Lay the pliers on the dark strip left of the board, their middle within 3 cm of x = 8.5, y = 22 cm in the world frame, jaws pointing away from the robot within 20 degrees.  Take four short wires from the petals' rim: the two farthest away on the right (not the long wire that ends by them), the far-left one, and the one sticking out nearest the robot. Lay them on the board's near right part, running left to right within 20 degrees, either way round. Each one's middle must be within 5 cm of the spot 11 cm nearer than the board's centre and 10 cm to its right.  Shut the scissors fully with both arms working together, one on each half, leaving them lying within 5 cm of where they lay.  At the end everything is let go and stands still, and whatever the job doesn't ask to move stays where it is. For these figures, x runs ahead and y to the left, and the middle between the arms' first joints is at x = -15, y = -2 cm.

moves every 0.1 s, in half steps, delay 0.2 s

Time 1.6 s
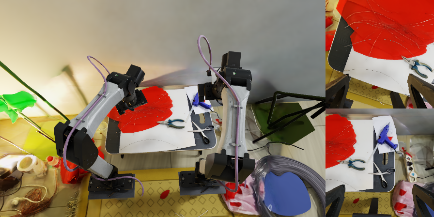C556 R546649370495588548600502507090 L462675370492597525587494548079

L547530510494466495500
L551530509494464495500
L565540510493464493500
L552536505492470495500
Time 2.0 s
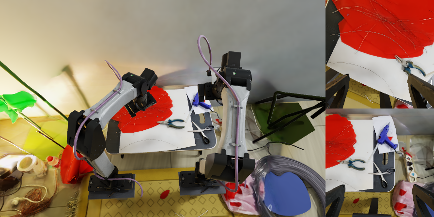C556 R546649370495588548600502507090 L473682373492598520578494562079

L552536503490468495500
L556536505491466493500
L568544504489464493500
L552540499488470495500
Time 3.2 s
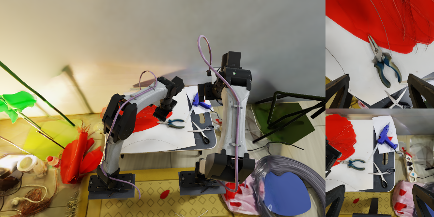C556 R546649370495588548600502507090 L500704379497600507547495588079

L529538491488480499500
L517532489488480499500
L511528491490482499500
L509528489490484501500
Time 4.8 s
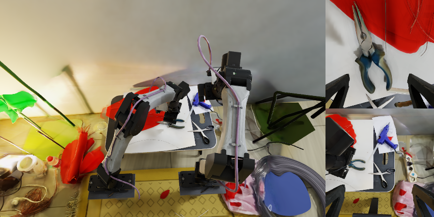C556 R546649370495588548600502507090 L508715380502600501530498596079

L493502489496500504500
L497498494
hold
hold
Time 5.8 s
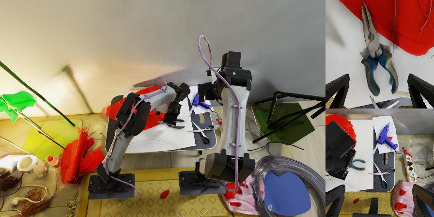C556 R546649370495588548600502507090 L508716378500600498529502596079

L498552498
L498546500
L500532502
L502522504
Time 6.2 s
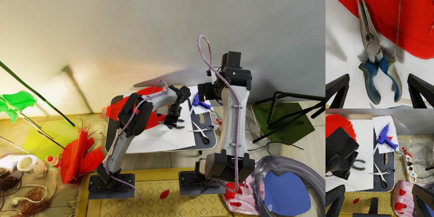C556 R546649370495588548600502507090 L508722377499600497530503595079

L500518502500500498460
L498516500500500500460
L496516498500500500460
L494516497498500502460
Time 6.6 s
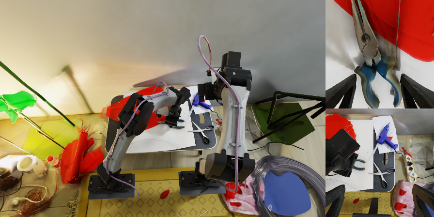C556 R546649370495588548600502507090 L509723378501600498530501596048

L494516497498500502460
L494516497498500502460
L494498497
L494480497
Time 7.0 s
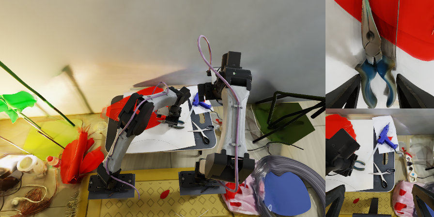C556 R546649370495588548600502507090 L508723377500600498530502595048

L480454494
L467430491
L469430489
L477432492
L488440501504502496490
L492450503507502495490
L493452505507502495490
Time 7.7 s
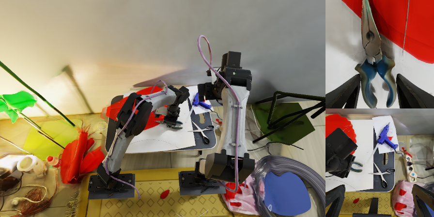C556 R546649370495588548600502507090 L506720376498600495529505595048

L495456508507500495490
L499470508
L502488504
L504500502
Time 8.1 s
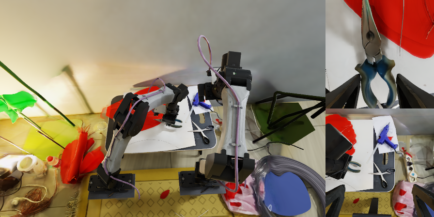C556 R546649370495588548600502507090 L505714376500600498530502596048

L504502502
L504502502
L504502502
L504502502
L504502502
L504502502
L504502502
L504502502
L502502502
L502504502
L502504500
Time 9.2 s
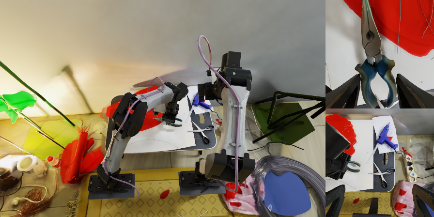C556 R546649370495588548600502507090 L505713376500600498530502595048

L502504500
L500504500
L500504502
L500504502
hold
L475496492498512502490
L451486484498524502490
L424484475498534502490
L408470472500538500490
L419464481504538496490
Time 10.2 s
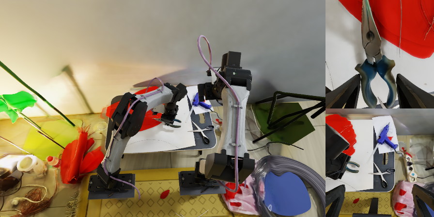C556 R546649370495588548600502507090 L500715374498600495537505593048

L425468481507542495490
L424478479505544494490
L426486475502542498490
L422486477502544498490
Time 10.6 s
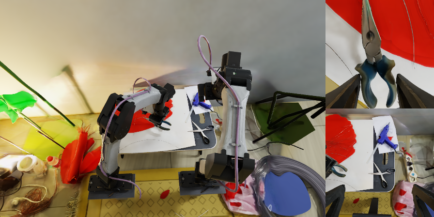C556 R546649370495588548600502507090 L485711370499600496554504584048

L422486477504546496490
L426488475504544496490
L422488475504544498490
L422492475504546498490
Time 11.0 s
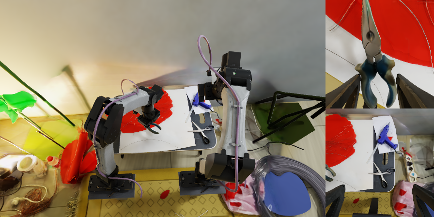C556 R546649370495588548600502507090 L474710366499600496566504575048

L426496475502544498490
L422498473502544498490
L422500473502548498490
L426502471502544498490
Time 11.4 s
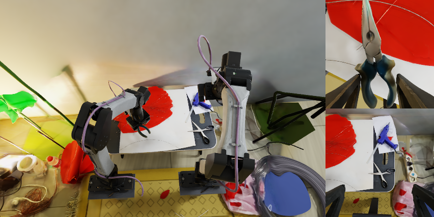C556 R546649370495588548600502507090 L460709362500600496580503560048

L426504471502546498490
L424508473504548498490
L428510473504546498490
L428514473504548498490
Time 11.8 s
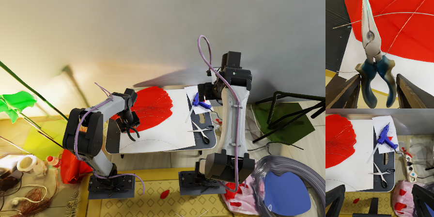C556 R546649370495588548600502507090 L447710358500600496589502545048

L428520475504550498490
L434522476504548500490
L440528478504546500490
L451532484504544500490
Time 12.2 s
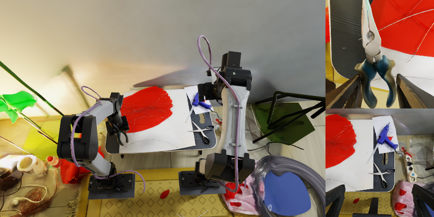C556 R546649370495588548600502507090 L436714354500600496596501528048

L457532488506540501490
L463530491506536501490
L473524492504528500490
L480524494504524500490
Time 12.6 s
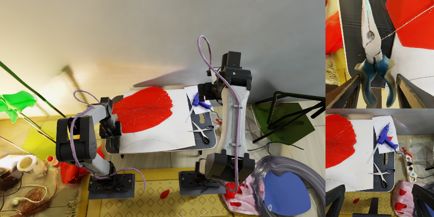C556 R546649370495588548600502507090 L429718352500600497599500514048

L488526495502522500490
L493530491500520500490
L493530491498516500490
L493528489500514500490
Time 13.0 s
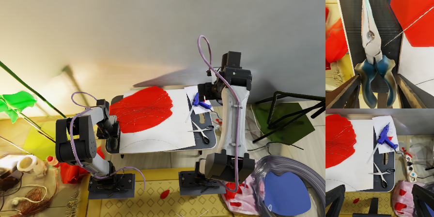C556 R546649370495588548600502507090 L427720352500600498600500503048

L493526491500514500490
L493524489500512502490
L495518491500508500490
L497514492
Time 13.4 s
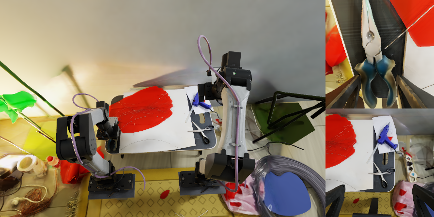C556 R546649370495588548600502507090 L426723352500600499600500497048

L497510490
L499510490
L499510488
L499510488
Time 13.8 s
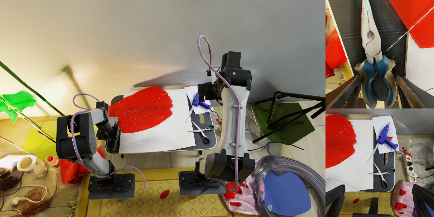C556 R546649370495588548600502507090 L426723352500600500600500496048

L499510488
L501506492
L501506492
L501506492498502500517
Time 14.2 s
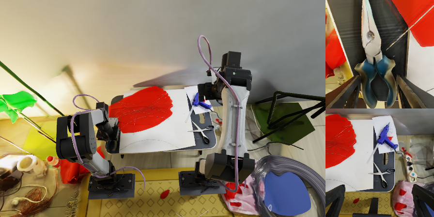C556 R546649370495588548600502507090 L426724351500600499600500496048

L501506492498502500517
L501506492498502500516
hold
hold
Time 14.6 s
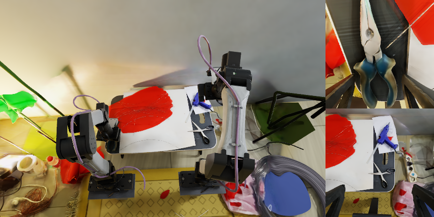C556 R546649370495588548600502507090 L426725350500600498600500495064

hold
L500482502
L502462502
L519428516500498502486
L533394533502496502486
L554404547502494500478
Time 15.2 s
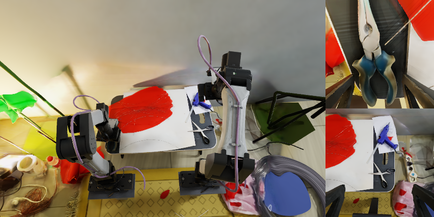C556 R546649370495588548600502507090 L426722350500600497600500495058

L564430542498490500485
L564460528492486499492
L566486528490486499485
L565498536494484499486
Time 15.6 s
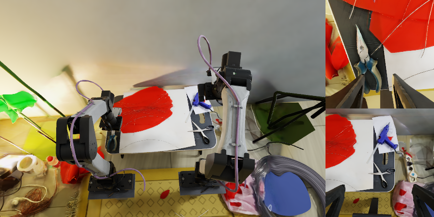C556 R546649370495588548600502507090 L436710361499600500600501493033

L564504542496486500493
L560514546500486500491
L554518545502486500491
L547520540502486500495
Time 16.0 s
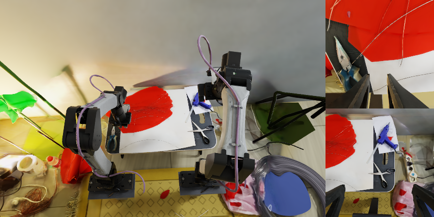C556 R546649370495588548600502507090 L446713366499600496600501496017

L541516538504488500500
L533508535506490499500
L526508528506492499500
L520510524506492499500
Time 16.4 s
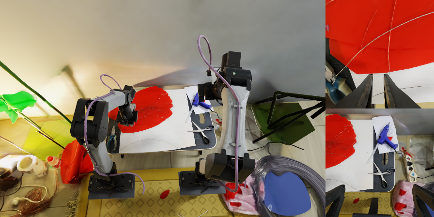C556 R546649370495588548600502507090 L451717370499600495600501499015

L518512522506494499500
L518510520504494498500
L516510518504496498500
L517512516
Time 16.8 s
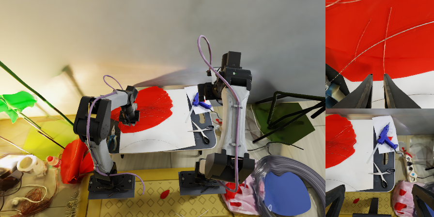C556 R546649370495588548600502507090 L452719372499600497600501501015

L517510516
L515506513
L513500511
L511498509
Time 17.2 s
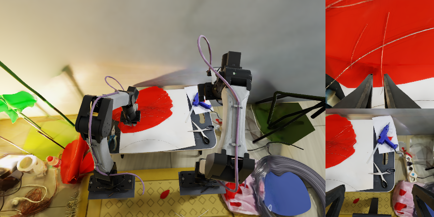C556 R546649370495588548600502507090 L453721373499600497600501501015

L511496507
L511496507
L512496505
L509496507
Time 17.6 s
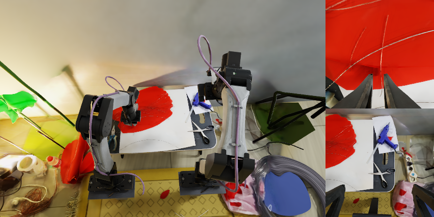C556 R546649370495588548600502507090 L453721373499600497600501502015

L505496507
L502498504
hold
hold
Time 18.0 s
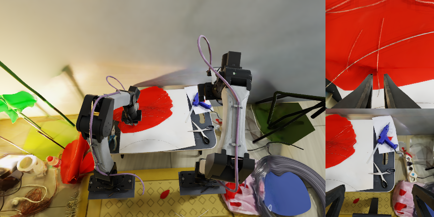C556 R546649370495588548600502507090 L454721374499600498600501503015

hold
L500502496
L501502494
L501506490
L501512488
L501514488
L499516486
L499514490
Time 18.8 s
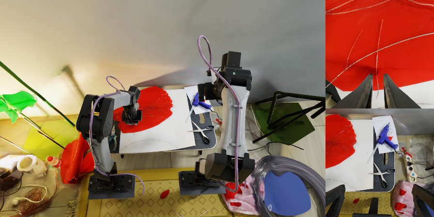C556 R546649370495588548600502507090 L454722374499600499600501503015

L497516488
L497518488
L497520488
L497520488
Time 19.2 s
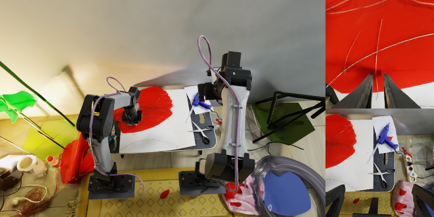C556 R546649370495588548600502507090 L454723374499600499600501503015

L497518488
L497516488
L497516488
L500500500500500500500
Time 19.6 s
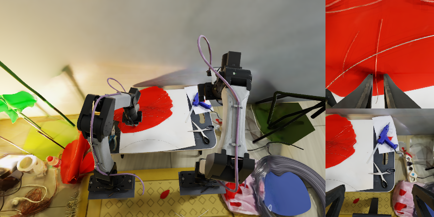C556 R546649370495588548600502507090 L454724374499600499600501503015

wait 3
L500500500500500500486
L500500500500500500486
hold
hold
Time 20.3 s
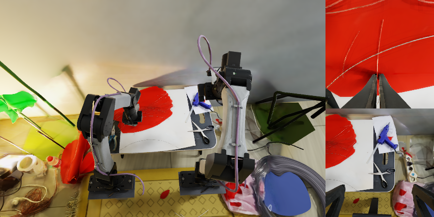C556 R546649370495588548600502507090 L454724374499600499600501503000

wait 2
L500498498
L500494498
L501494492
L499494486
L500494480
L500494476
L499494472
L498494478
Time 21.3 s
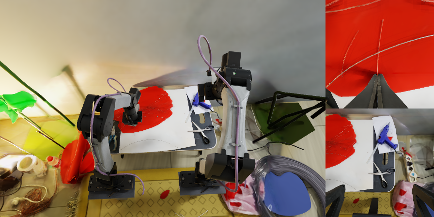C556 R546649370495588548600502507090 L455724373499600499600501503000

L497494484
L499494490
L499494490
L499494492
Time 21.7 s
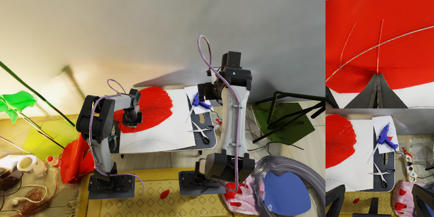C556 R546649370495588548600502507090 L454724371499600499600501503000

L500494496
L500494500
L500496500
hold
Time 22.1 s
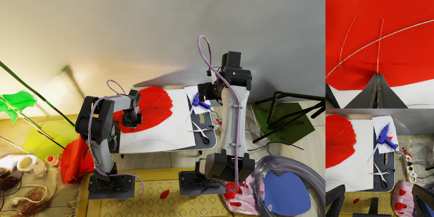C556 R546649370495588548600502507090 L454723370499600499600501503000

hold
hold
hold
L501500488
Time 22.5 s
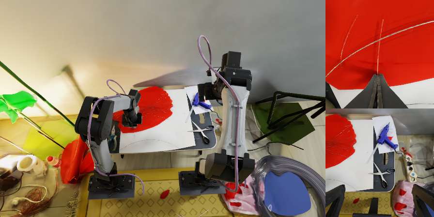C556 R546649370495588548600502507090 L454723370499600499600501503000

L504500476
L509498467
L515498469
L518490476
L522484482
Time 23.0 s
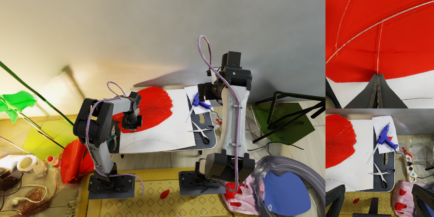C556 R546649370495588548600502507090 L456723364499600498600501502000

L519474492502500500500
L514470495500504500500
L525466494498520502500
L542458500500536500500
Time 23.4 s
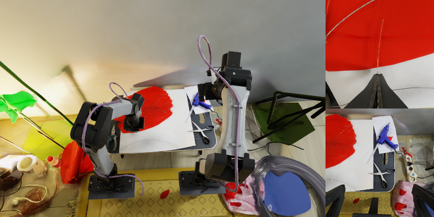C556 R546649370495588548600502507090 L459719361499600499600501500000

L558458501502550500500
L562464500502556500500
L565472496500558500500
L565478496500558502500
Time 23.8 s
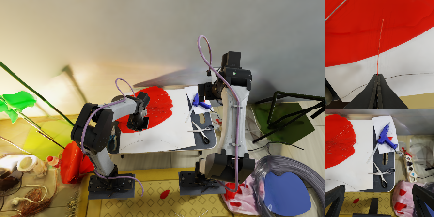C556 R546649370495588548600502507090 L467714361499600500598501481000

L567486496498560502500
L567496496498560504500
L565506494496560504500
L565510494496560504500
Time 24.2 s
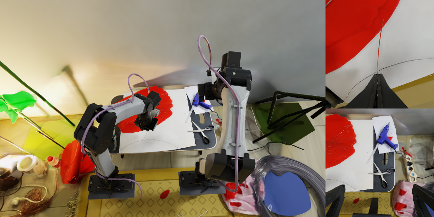C556 R546649370495588548600502507090 L478710359500600501589500454000

L567510496498560504500
L571512496498560504500
L571518496498560504500
L568522498498560504500
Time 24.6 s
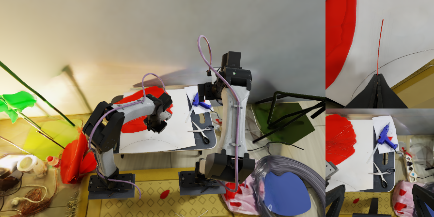C556 R546649370495588548600502507090 L490711357499600500569501427000

L566530498498560504500
L560534499498558504500
L544530502498546502500
L534532505500540502500
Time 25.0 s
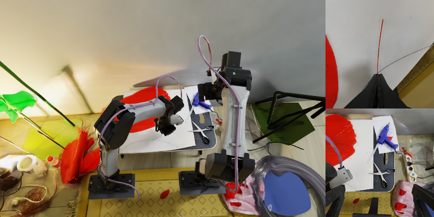C556 R546649370495588548600502507090 L499713355498600500549501413000

L529534509500536500500
L533534509502534498500
L533534511502530498500
L529528513502524498500
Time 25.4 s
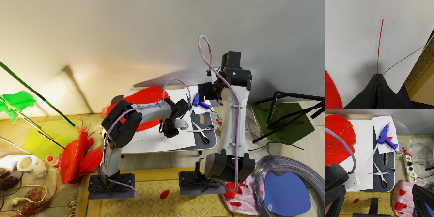C556 R546649370495588548600502507090 L502717354497600499532500405000

L523528514502522498500
L519528514502522498500
L517530512502524498500
L517534510500524500500
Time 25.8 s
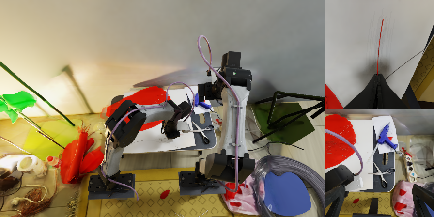C556 R546649370495588548600502507090 L504719354498600499524500403000

L513532507500522500500
L509528507500516502500
L509520507500512500500
L507520507500508500500
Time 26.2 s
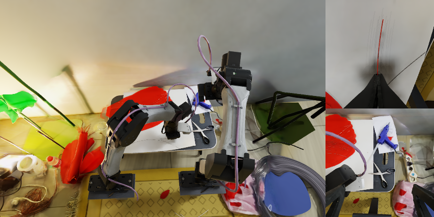C556 R546649370495588548600502507090 L505721354498600500516500401000

L507520507500506500500
L507520507
L506516505
L506508505
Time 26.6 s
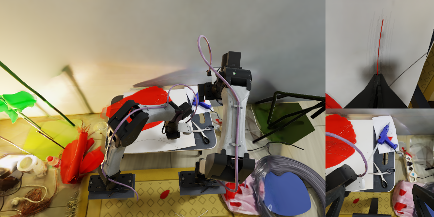C556 R546649370495588548600502507090 L505723355498600500514500401000

L506500505
L506496505
L504496504
hold
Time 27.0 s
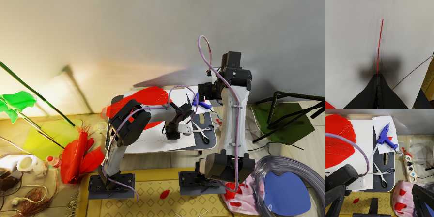C556 R546649370495588548600502507090 L506724355498600500513500401000

hold
hold
hold
L498502498500500502514
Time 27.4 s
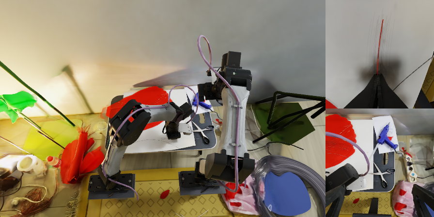C556 R546649370495588548600502507090 L506724355498600500513500401002

L498502498500500502513
L498502498500500502510
hold
hold
hold
